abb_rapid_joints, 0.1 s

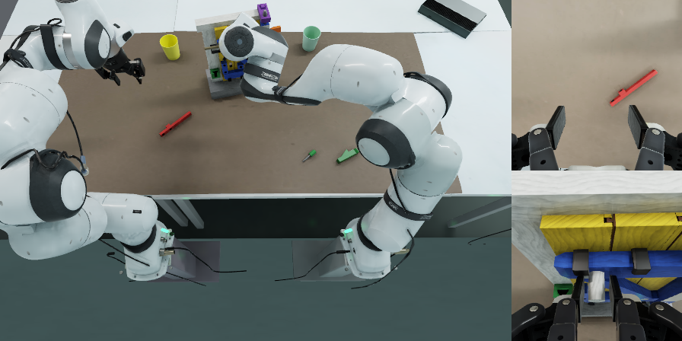R joints 48 12 -5 -103 -44 148 64, 577 89 263, 70 15 -70, 21 -98 0, 27. L joints -8 -25 5 -134 2 117 -5, 451 425 234, 11 1 -99, 8 -100 0, 69. Camera -226 3 1034, 40 0 -92, -1 -100 0
T_ROB_R: MoveAbsJ [48.3,12.2,-5.4,-102.9,-43.8,148.0,64.2], vmax, fine, tool0;
T_ROB_R: g_MoveTo 26.8;
T_ROB_L: MoveAbsJ [-7.6,-25.0,4.6,-134.4,2.2,116.6,-4.7], vmax, fine, tool0;
T_ROB_L: g_MoveTo 69.1;

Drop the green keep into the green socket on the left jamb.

T_ROB_R: MoveAbsJ [49.5,8.3,-5.1,-106.0,-44.1,146.4,64.9], vmax, fine, tool0;
T_ROB_R: g_MoveTo 27.2;
T_ROB_L: g_MoveTo 69.4;
